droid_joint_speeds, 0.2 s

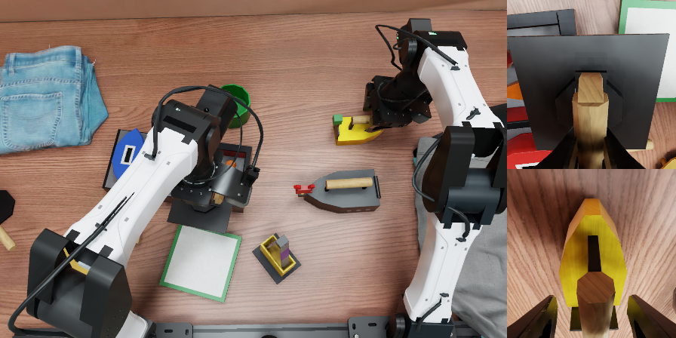R joints -4 131 110 -73 -16 84, 436 -230 69, -3 27 -96, -100 -4 2, 50. L joints -25 99 80 -75 -1 79, 262 123 131, -6 5 -100, -96 26 7, 17. Camera 25 31 893, 34 -1 -94, -3 -100 0

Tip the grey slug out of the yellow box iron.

[0.00, 0.00, 0.00, 0.00, 0.00, 0.00, 0.47, -0.06, -0.32, -0.32, 0.02, 0.00, 0.00, 1.00]
